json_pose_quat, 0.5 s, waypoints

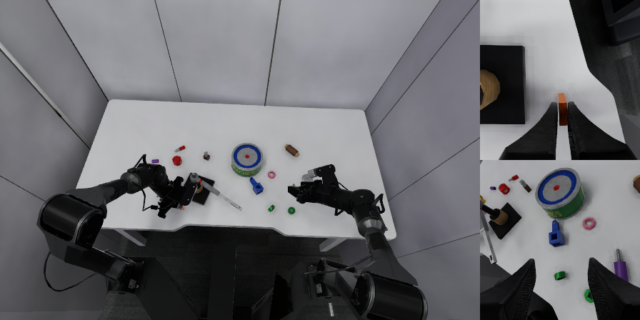R 252 -218 170, 48 57 -67, 45 -81 -37, 48. L 218 179 63, -6 -17 -98, -96 29 1, 7. Camera -89 -22 936, 50 -1 -87, 2 -100 2
{"right": {"position": [0.252, -0.218, 0.170], "rotation": [0.263, -0.899, -0.159, -0.313], "gripper": 0.048}, "left": {"position": [0.218, 0.179, 0.063], "rotation": [0.074, 0.592, -0.801, 0.051], "gripper": 0.007}}

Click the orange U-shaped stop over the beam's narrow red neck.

{"right": {"gripper": 0.049}, "left": {"position": [0.243, 0.139, 0.178], "rotation": [0.028, 0.805, -0.588, 0.076], "gripper": 0.000}}
